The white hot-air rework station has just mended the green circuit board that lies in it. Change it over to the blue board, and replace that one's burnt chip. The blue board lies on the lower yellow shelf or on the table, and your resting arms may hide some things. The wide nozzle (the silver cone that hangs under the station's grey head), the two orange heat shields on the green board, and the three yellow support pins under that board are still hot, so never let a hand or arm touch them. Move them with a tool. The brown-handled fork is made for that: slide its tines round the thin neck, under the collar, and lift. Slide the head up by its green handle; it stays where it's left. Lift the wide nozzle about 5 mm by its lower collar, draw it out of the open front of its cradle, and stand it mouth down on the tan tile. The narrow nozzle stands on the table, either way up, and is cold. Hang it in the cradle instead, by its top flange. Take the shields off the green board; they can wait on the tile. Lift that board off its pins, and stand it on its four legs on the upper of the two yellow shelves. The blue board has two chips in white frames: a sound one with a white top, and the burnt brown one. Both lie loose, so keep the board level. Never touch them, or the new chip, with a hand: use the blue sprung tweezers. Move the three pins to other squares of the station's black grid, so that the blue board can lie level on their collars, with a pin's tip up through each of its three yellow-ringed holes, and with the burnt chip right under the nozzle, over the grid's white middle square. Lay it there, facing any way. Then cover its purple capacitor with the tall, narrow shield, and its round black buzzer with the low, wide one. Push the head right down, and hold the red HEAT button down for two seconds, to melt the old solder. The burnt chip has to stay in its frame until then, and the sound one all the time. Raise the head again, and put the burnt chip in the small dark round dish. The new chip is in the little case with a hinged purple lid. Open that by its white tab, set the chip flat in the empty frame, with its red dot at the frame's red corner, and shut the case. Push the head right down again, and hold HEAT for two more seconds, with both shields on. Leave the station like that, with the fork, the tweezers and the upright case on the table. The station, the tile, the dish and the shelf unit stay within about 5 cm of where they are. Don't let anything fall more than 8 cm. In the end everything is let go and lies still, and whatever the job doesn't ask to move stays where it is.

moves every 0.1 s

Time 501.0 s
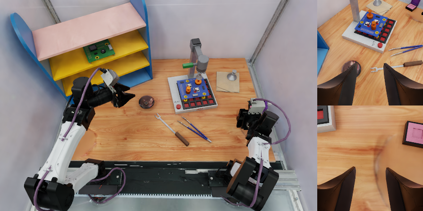C558 R602719367503548588600501496051 L468663368582517555556499417042

R587464520509536498505
R581466519509533498500
R566476519508527498500
R555484519507521497500
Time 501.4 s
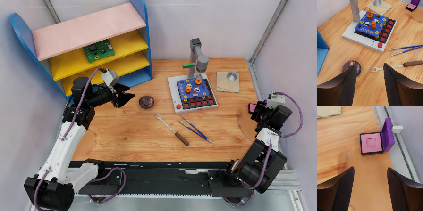C558 R623716371528546584595501469054 L468663368582517555556499417042

R537498523505513498500
R525507526504507498500
R517508522503504499500
R513505517503504499500
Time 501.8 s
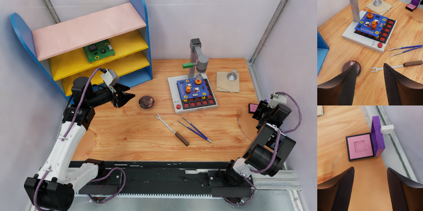C558 R629724375531550581593502463054 L468663368582517555556499417042

R510493514504503498500
R509486513505503497500
R507484511505502497500
R507484511505502498500
